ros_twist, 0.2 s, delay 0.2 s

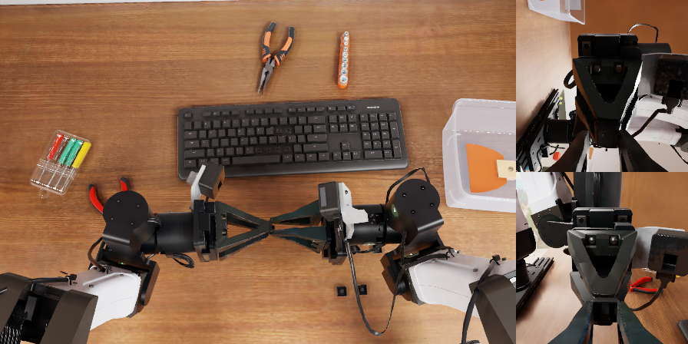R 218 -8 186, 0 100 -1, 100 0 -2, 16. L 216 18 183, 1 -100 -1, 3 -1 100, 20. Camera 27 35 897, 36 -2 -93, -3 -100 1

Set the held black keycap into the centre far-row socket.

right_twist: {linear: {x: 0.003, y: 0.000, z: -0.004}, angular: {x: -0.01, y: 0.03, z: -0.04}}
right_gripper: {position: 0.012}
left_twist: {linear: {x: -0.007, y: 0.002, z: -0.004}, angular: {x: 0.00, y: 0.04, z: 0.00}}
left_gripper: {position: 0.010}
